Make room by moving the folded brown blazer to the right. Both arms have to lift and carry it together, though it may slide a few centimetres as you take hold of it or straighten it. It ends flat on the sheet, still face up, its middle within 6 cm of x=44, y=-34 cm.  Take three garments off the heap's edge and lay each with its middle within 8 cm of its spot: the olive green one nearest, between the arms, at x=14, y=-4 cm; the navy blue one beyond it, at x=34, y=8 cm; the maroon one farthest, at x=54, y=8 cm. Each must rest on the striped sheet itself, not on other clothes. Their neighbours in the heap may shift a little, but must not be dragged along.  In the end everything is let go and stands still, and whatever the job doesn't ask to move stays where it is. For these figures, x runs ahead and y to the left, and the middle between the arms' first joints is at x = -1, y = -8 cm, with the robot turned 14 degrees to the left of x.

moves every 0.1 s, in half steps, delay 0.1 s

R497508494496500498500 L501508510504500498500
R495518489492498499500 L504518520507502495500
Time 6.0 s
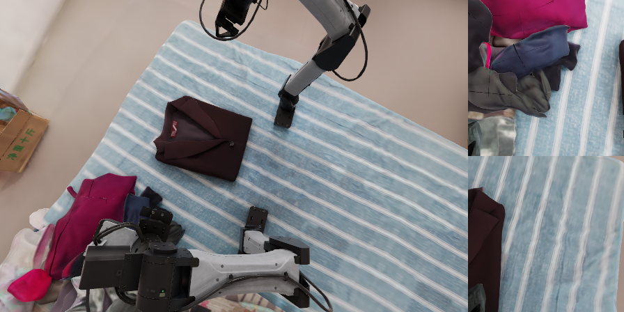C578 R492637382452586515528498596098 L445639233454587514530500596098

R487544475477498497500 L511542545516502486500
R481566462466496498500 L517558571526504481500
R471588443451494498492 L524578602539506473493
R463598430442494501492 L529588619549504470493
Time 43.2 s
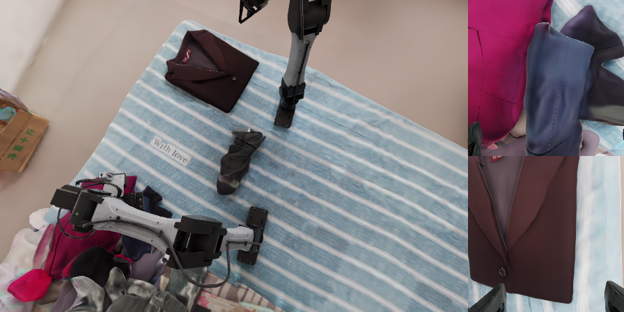C578 R511678425450585483546543578069 L412684246482598496596519519097

L521534391488502503500
L512528384487502508500
L504530399487506510500
L500536415487506510500
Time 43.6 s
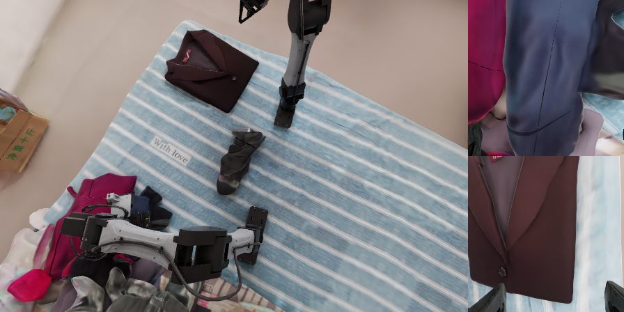C578 R511678425450585483546543578069 L416691230484598492596518521097

L493546444489508509500
L488552465491506507500
L483554480493506507500
L482560484495504505500
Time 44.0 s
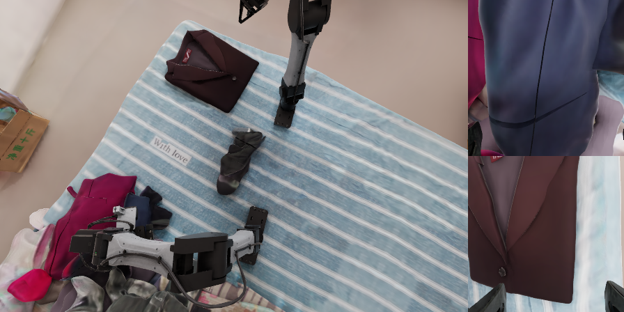C578 R511678425450585483546543578069 L415698221481598489596521518097

L488568485
L494570485
L501552488
L505534489
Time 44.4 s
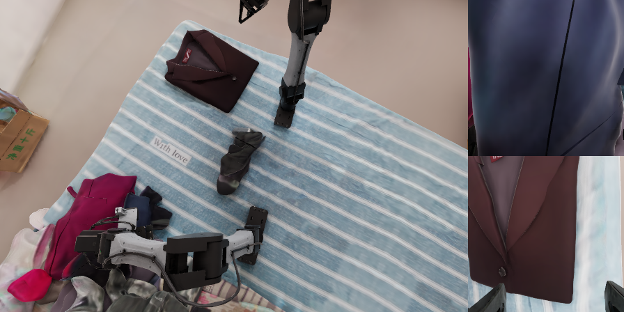C578 R511678425450585483546543578069 L412705220479597489596523517097

L507522491496498497460
L509522491496498497460
L511522493497498494460
L517534492497498490460
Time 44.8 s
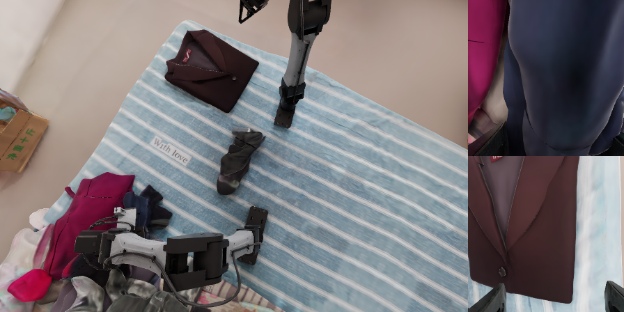C578 R511678425450585483546543578069 L411704220475596489595526516057

L519536492497498488460
L521536491497498488460
L521534491497498488460
L521532491497498488460
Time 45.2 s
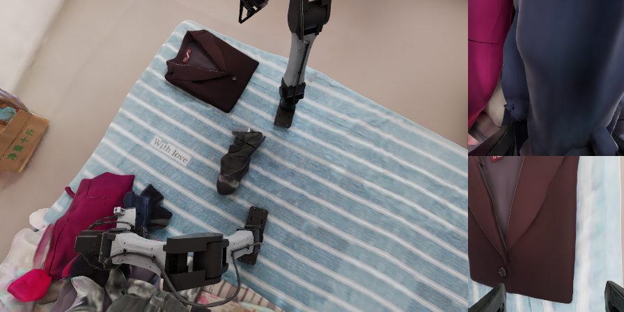C578 R511678425450585483546543578069 L410704220475596489595527516050

L521530491497498488490
L521530491497498488490
L521530491497498488490
L521530491497498488490
L521530491497498488490
L521530491497498488490
L521530491497498488490
L521530491497498488490
L521530491497498488490
L521530491497498488490
L521530491497498488490
L521530491497498488490
L521530491497498488490
L521518493497498488490
L519504494497498488490
L518476498497498488490
L516448500497498488490
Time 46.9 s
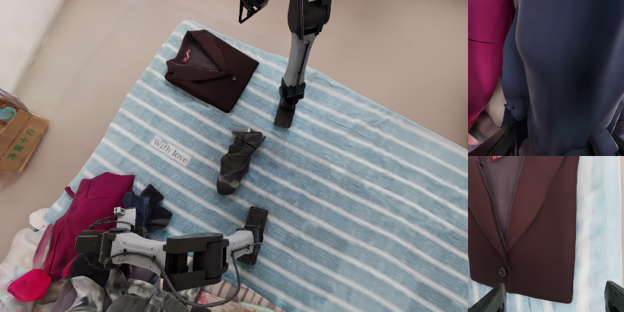C578 R511678425450585483546543578069 L410705220474596489595527516050

L519420510497498490490
L519396520
L514374537
L518360552501498508490
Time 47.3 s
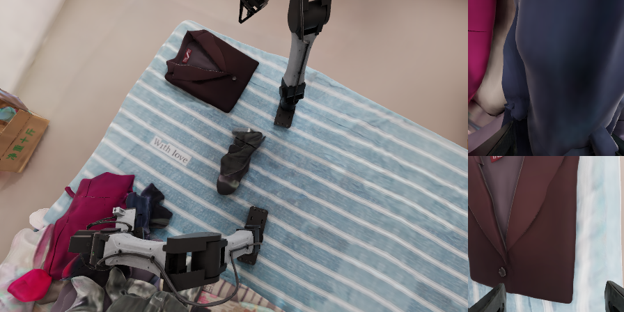C578 R511678425450585483546543578069 L413700220484598487597518516050

L516368552501498512490
L519380540503498512490
L515406520503496512490
L507424511503496512490
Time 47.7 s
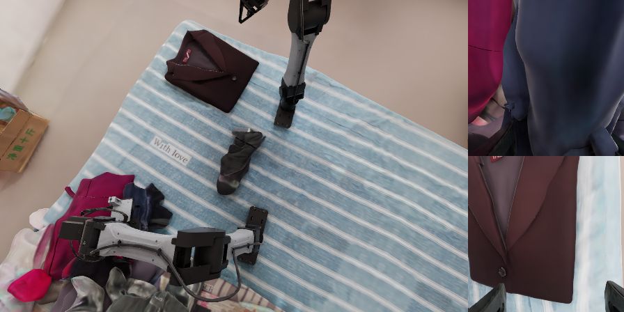C578 R511678425450585483546543578069 L415689227485598486597517514050

L503434506502496514490
L497434506502496516490
L493434509502496518490
L493434509504496518490
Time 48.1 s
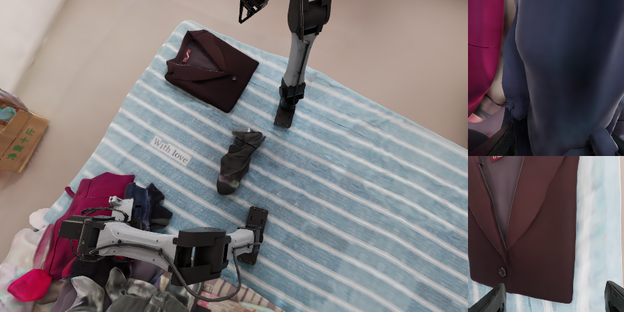C578 R511678425450585483546543578069 L417689227487598485598515515050

L493440507504498518490
L495454505504500514490
L498478504503500506490
L498500504
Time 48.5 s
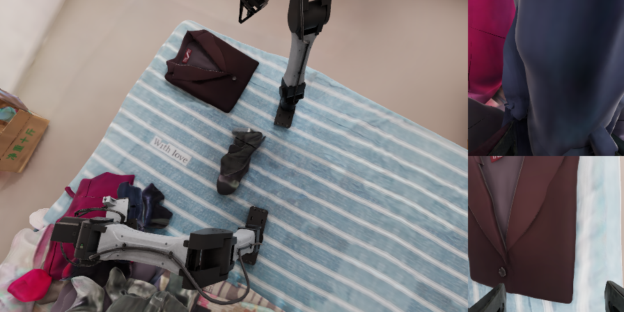C578 R511678425450585483546543578069 L416680227479597486596523517050

L498512504
L498512504
L497512504
L497512504
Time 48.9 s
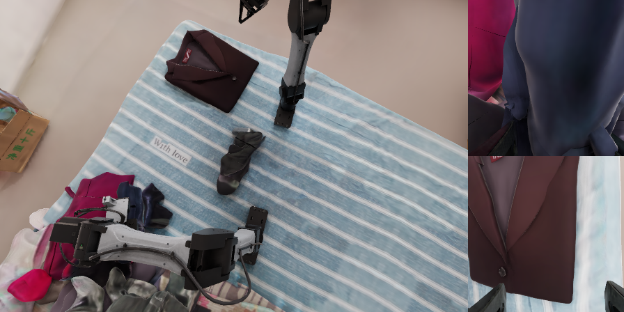C578 R511678425450585483546543578069 L416679227479597486596523517050

L496512502
L496512502
L496510502
L496506500
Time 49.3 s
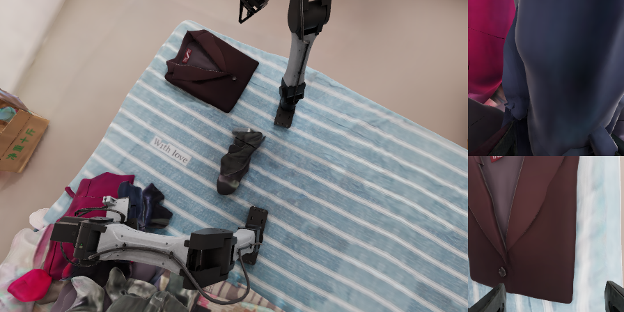C578 R511678425450585483546543578069 L416680228481597487596522517049

L498500500
hold
hold
hold
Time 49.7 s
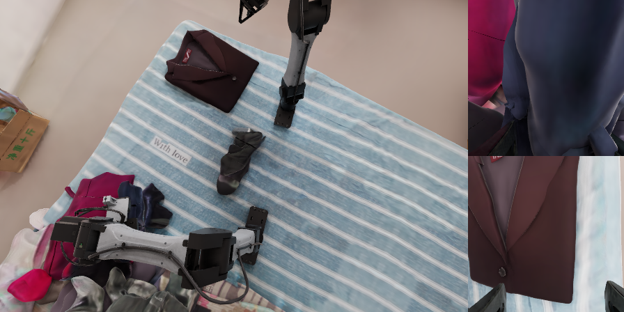C578 R511678425450585483546543578069 L416681228481597487596521517049

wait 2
L505500511500504500490
L511500523500510500490
L525502555500522500490
L538504580500534500490
L558504614500548500490
L567494635500558502490
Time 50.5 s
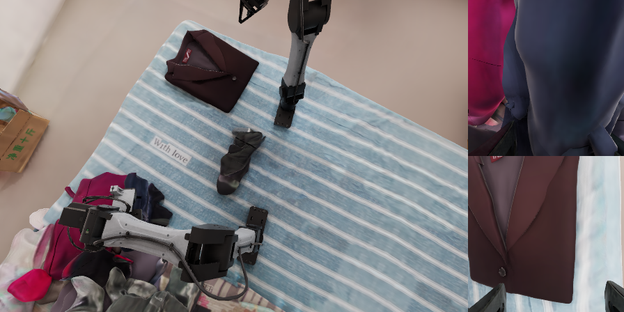C578 R511678425450585483546543578069 L419683237480597489598520506049

L570490647500564504490
L570492649502566504490
L569508641502566502490
L571520634500566502490
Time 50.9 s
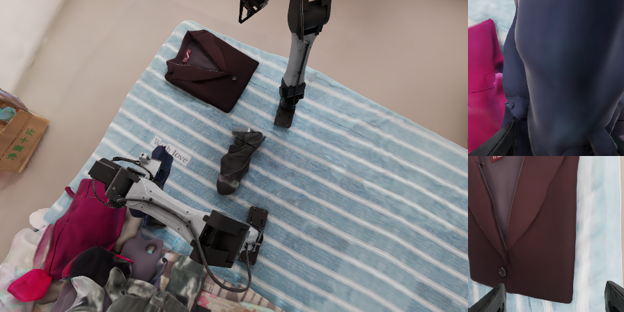C578 R511678425450585483546543578069 L428683260477597496595521477049

L562546613500546502490
L556570596500526502490
L538586564500510500490
L523592540
